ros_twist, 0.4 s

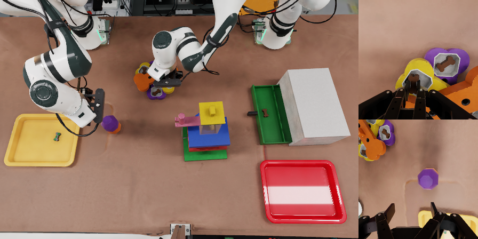R 516 -363 206, -27 -6 -96, 96 -4 -27, 79. L 297 -53 60, -10 -1 -100, 5 -100 0, 18. Camera 874 25 1039, -35 -3 -93, -1 100 -2

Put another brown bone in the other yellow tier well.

right_twist: {linear: {x: 0.000, y: 0.000, z: 0.000}, angular: {x: 0.00, y: 0.00, z: 0.00}}
right_gripper: {position: 0.080}
left_twist: {linear: {x: 0.000, y: 0.000, z: -0.001}, angular: {x: 0.01, y: -0.01, z: -0.01}}
left_gripper: {position: 0.028}
